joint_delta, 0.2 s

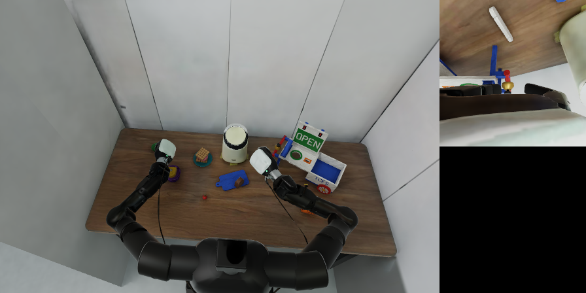R joints -42 -42 55 -23 -92 5 35, 508 -147 153, 60 -34 -72, 50 87 1, 32, tips -42 128 170, -41 186 164, -32 123 100, -54 126 97, -74 129 93. L joints -34 47 -38 1 81 11 -41, 536 364 56, 15 49 -86, 96 -29 1, 53, tips 12 116 182, 14 192 175, 16 127 110, 35 129 106, 53 131 102. Camera -137 25 1165, 57 4 -82, 6 -100 0

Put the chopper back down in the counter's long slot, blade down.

R500469489536532494435507t500500500i500500500m500500500 L500500500500500500500509t500501500i500499500
